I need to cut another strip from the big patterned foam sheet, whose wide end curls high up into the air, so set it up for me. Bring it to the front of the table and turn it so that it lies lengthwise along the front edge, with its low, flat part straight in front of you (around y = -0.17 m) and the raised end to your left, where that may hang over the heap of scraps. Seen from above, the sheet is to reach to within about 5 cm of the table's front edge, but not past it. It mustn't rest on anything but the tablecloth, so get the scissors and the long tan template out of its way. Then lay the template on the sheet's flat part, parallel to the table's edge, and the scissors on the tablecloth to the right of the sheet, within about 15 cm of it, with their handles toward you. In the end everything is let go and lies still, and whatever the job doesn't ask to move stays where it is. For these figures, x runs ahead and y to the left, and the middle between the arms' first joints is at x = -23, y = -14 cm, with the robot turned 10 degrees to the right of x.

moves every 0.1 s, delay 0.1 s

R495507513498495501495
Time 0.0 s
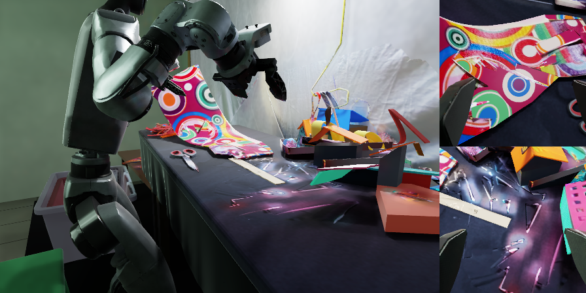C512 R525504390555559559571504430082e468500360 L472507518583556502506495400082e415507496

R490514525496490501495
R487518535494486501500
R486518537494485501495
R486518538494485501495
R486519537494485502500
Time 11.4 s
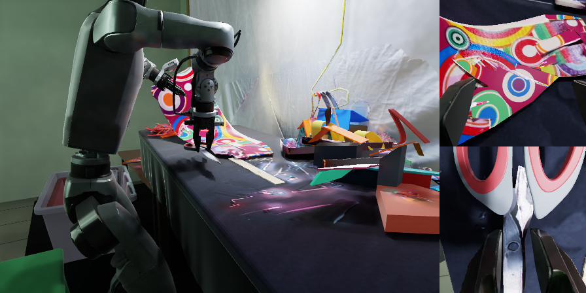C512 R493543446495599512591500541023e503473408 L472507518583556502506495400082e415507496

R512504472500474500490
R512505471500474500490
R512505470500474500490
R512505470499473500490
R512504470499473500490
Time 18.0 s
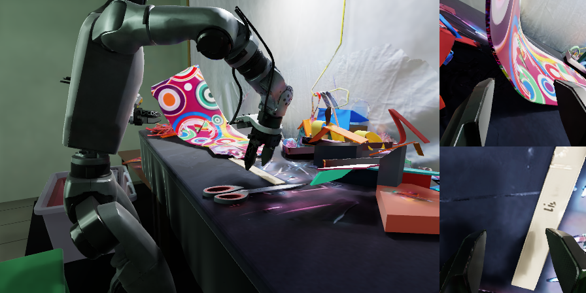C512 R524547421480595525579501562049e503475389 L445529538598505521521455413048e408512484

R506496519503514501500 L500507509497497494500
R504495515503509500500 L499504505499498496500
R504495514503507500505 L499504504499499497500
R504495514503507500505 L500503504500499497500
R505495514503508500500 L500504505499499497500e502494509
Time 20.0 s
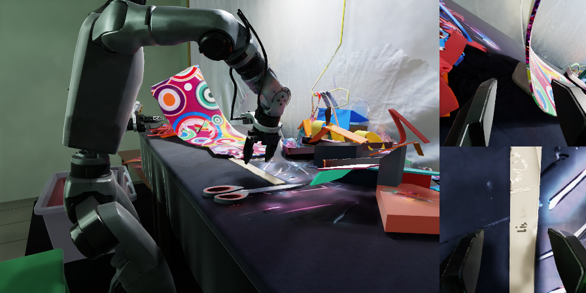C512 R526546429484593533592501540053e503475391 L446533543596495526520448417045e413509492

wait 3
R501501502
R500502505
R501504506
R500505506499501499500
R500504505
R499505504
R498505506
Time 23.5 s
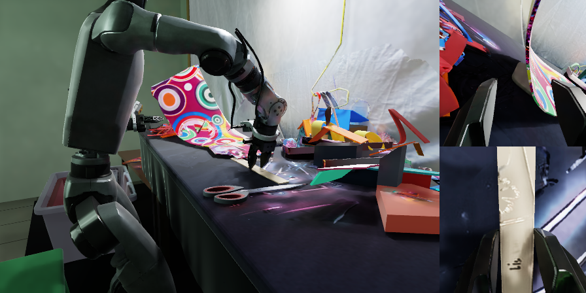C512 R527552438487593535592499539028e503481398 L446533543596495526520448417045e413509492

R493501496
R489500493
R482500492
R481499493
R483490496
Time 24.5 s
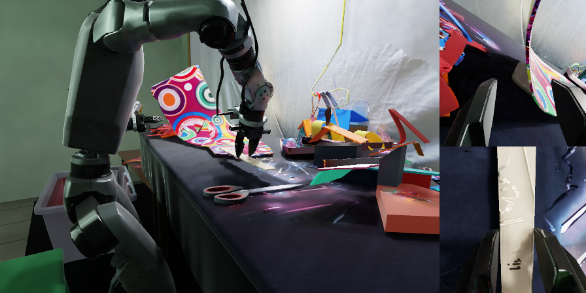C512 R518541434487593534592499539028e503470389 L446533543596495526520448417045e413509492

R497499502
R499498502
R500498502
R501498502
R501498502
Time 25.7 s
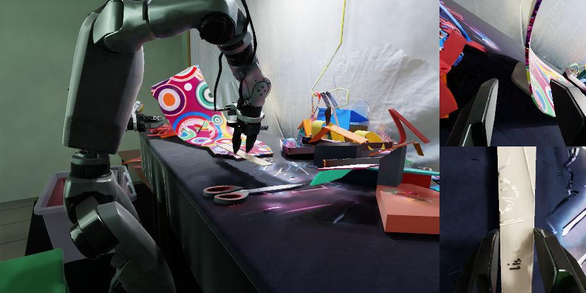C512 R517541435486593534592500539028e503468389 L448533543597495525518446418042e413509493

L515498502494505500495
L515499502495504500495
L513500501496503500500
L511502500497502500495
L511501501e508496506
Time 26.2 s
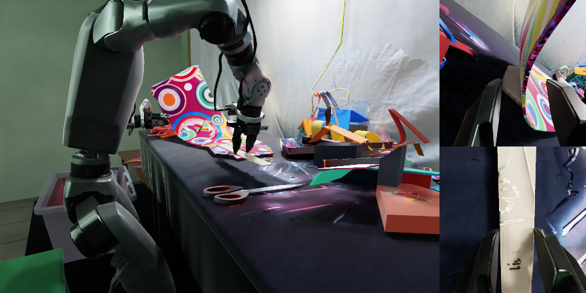C512 R517541435486593534592500539028e503468389 L454531544598496519512440421035e417507497

L511501501499502500500
L508500501e507496506
L505500501500501500468
L502501499500500500468
L502499500500500499482
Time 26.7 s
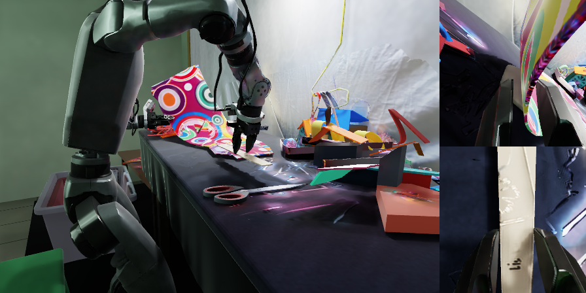C512 R517541435486593534592500539028e503468389 L457531544599495516510439422005e419506498

L502499502
L501500502
hold
L501496498
L501492496
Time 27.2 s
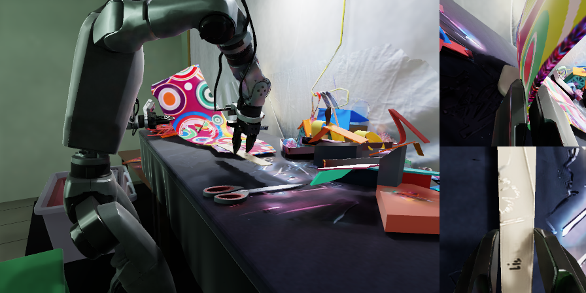C512 R517541435486593534592500539028e503468389 L457531545598495517511439422004e418506498

L502490497
L503492499
L502495500
L501496500
L500496500
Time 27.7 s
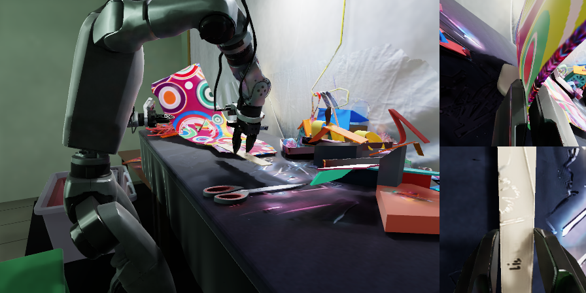C512 R517541435486593534592500539028e503468389 L458530544598497517512439422004e415508494

L500497500
L500497500
L500498500
hold
hold
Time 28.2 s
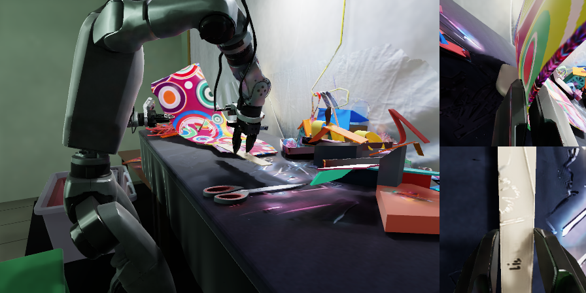C512 R517541435486593534592500539028e503468389 L457529544598496518512439422004e415508494

hold
hold
R496499504 L501499494500503500497
R492498508 L502499488500507500497
R489497511 L503499482501510500497
R488498512 L504500480500510501497
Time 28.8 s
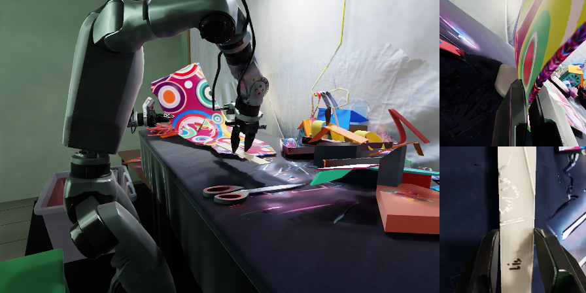C512 R515540437486593535592499539028e503468390 L458529541599495512507439421004e414509493

R489498512 L504500478500510501497
R489497512 L505500477500510501497
R489497512 L505500476500510501497
R488498512 L505499474500511501497
R488499512 L505500472500511501497e487499491
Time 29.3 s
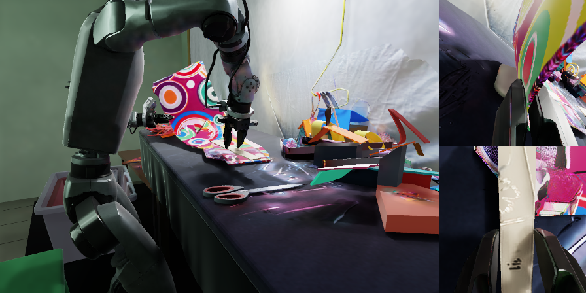C512 R511539442486593535592499539028e503467393 L459529531600496499496439421004e411510489

R488499512499501501490 L505500471500511500497e486498491
R489499512 L505501473500509500497
R490500511 L505501476501508500497
R493500508 L503501484500505500497
R493500507 L503502487500504500497
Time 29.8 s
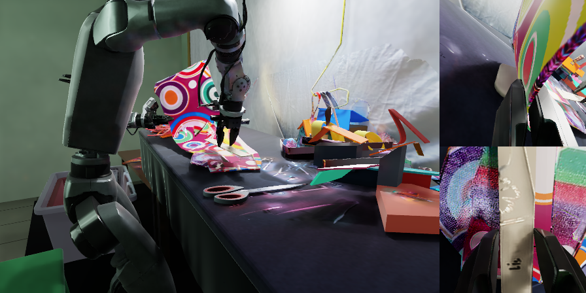C512 R506539447486593534592500538028e504467397 L460529521599496486487439422004e406510486

R493500508500501500490 L502503488500504501497
R493500508 L501504488500504501497
R495500505 L500503492
R496500504e500505501 L500504495e495495501
R496500505 L499504497e495494503
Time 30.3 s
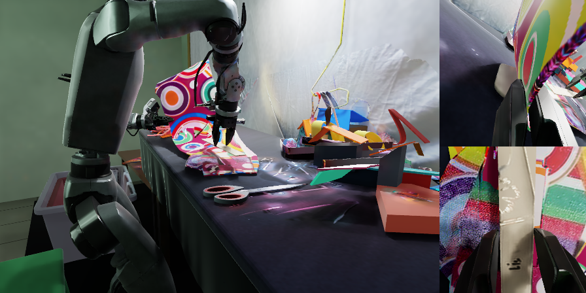C512 R504539450486593534593500537028e504467400 L461529517598495481482439423004e406511485

R495500506 L499505499
R495501505499500500490 L499506500
R495501504 L499505501
R496501503 L499504501
L499504500
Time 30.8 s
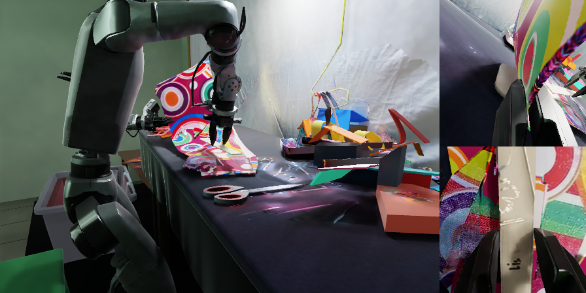C512 R502539452486593533593501537028e504468401 L461530517598494481482439423004e405510485

L499503500
L499503500
L499503500
L499503500
L499502500
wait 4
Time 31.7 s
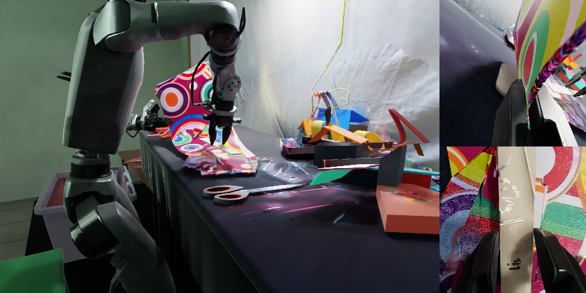C512 R502539452486593533593501537028e504468401 L461530517598495482483439423004e405510485

L500502500500499500498
L500505500500497500498
L500504501
L501502501
L501501501500499500536
L501501501500499500536
L500499500500500499525
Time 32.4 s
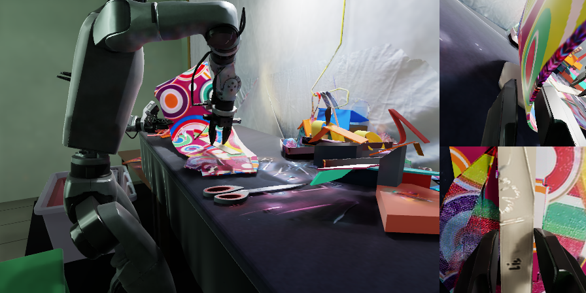C512 R502539452486593533593501537028e504468401 L461532517599497484485439422032e405510484

L500499500500500499506
hold
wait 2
R500504500 L487500503500499500506
R500508500 L477499504500498500506
R501509500501500500490 L473500506
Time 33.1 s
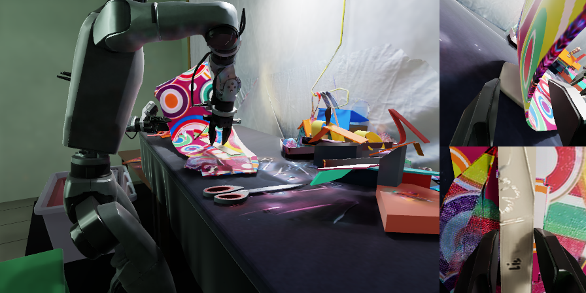C512 R501540452485593533593502536028e504469401 L458532517599496484485439422043e404510484

R502507500 L477497506500497500500
R502506500 L480498505
R501505500 L483497504500497500500
R501505499 L487498503e493492502
R501504499 L489498503501498500500e493491503
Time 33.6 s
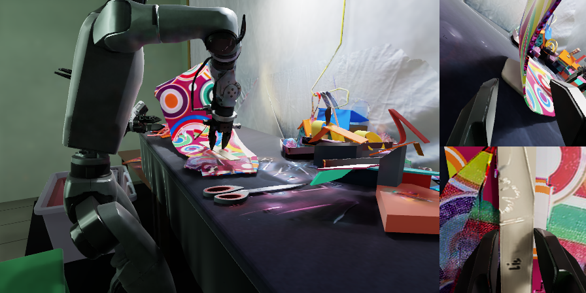C512 R501543452485593534593501536028e504471401 L449531519599496488488439422043e402508484

R501503499501499499490 L491499502
R500503500 L492500501500498500500
R500503499 L492500501
R501503499 L492500501
R500502499 L493500501499499500500
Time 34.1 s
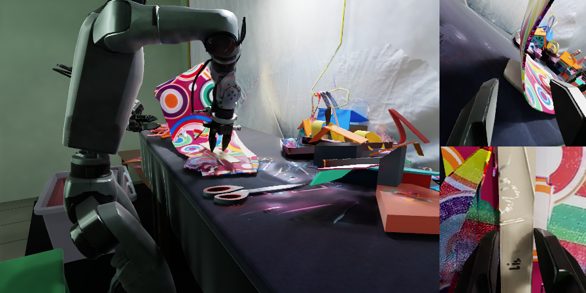C512 R502544453486592535593501536028e504472401 L446531519599496490489440421043e400505485

L495500501
L497501501
L498501501
L498501500
L497501500
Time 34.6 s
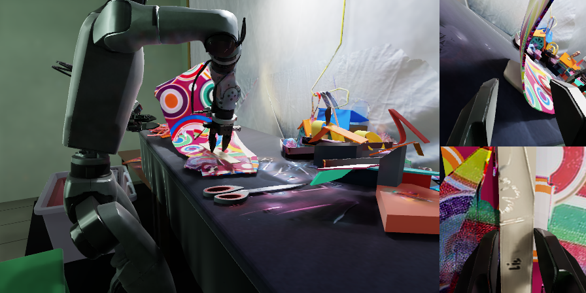C512 R502544452486593535593500537028e504472401 L446531519599495490489439421043e399504486

L497501500
hold
Le500503497
Le500503497
Le500504497
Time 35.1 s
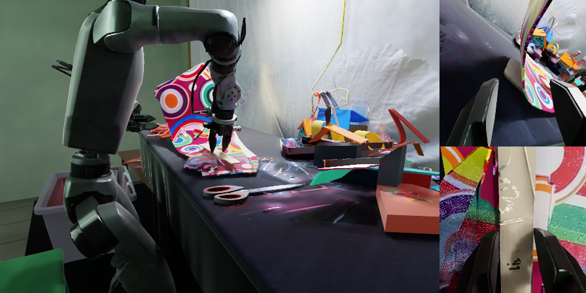C512 R502544452486593535593500537028e504473401 L445531519599495491490439421043e399503486

R500504500
R500509500
R500510500
R500507501
R500503501
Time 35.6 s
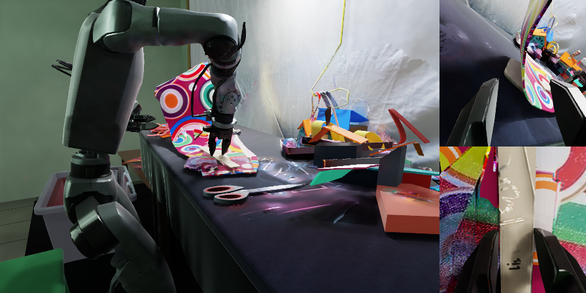C512 R502547452486593535593500537028e504474402 L445531519599495490490439421043e399503487

hold
R500501500500500500519
R500501500500500500519
R500501500500500500514
hold
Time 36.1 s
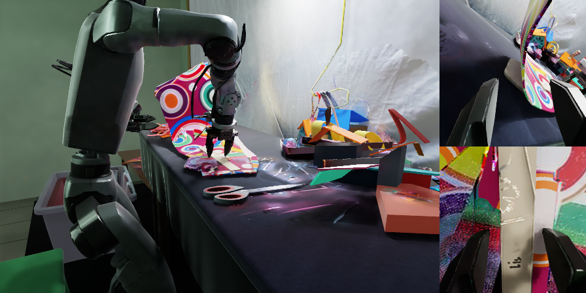C512 R502548452486593535593500537045e504474401 L445531519599495490490439421043e399503487

hold
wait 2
R501482494501501501506
R502465487503503501506
R500456482505504503508
R495458481506504504505
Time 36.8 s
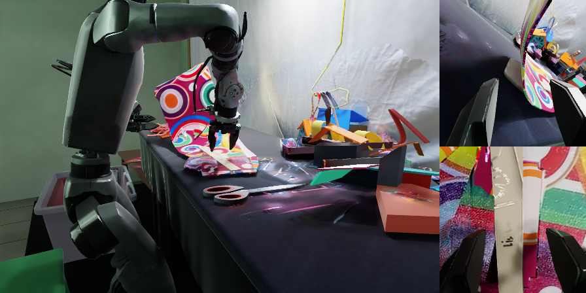C512 R505541449489592538594498533051e503470396 L445531519599495490490439421043e399503487

R495463479507505505507
R495465478508505505505e485487458
R495478488506503504500e490495472
R495489497503499502500
R497496502
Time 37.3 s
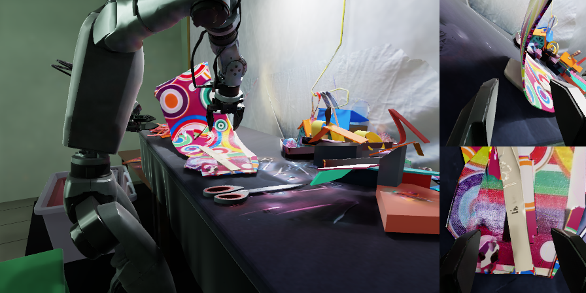C512 R504527440488587547597500525058e499462381 L445531519599495490490439421043e399503487

R499498501
hold
hold
hold
hold
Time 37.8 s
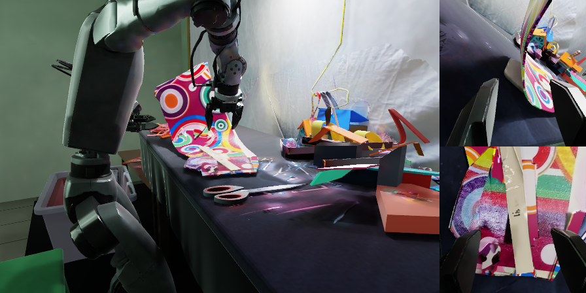C512 R504526440487587547597500526058e500462381 L445531519599495490490439421043e399503487

hold
hold
hold
hold
hold
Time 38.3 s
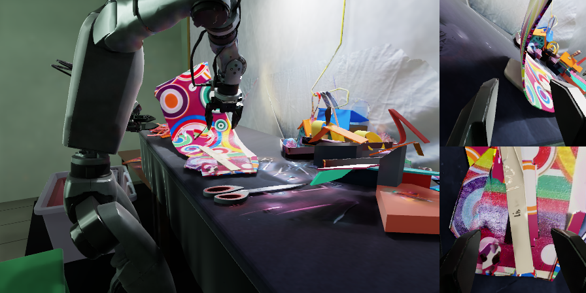C512 R504526440487587547597500526058e500462381 L445531519599495490490439421043e399503487

hold
hold
hold
hold
hold
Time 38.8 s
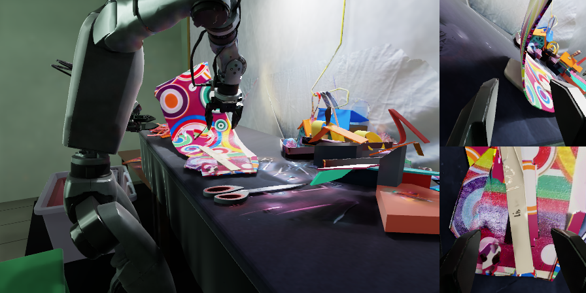C512 R504526440487587547597500526058e500462381 L445531519599495490490439421043e399503487

hold
hold
hold
hold
hold
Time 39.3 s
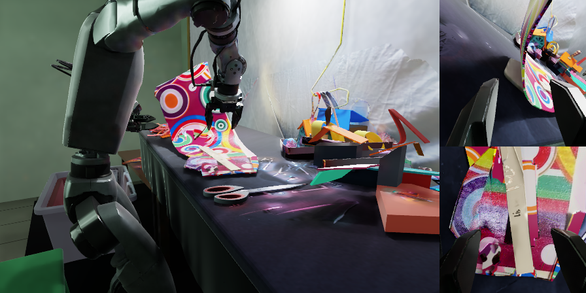C512 R504526440487587547597500526058e500462381 L445531519599495490490439421043e399503487

done
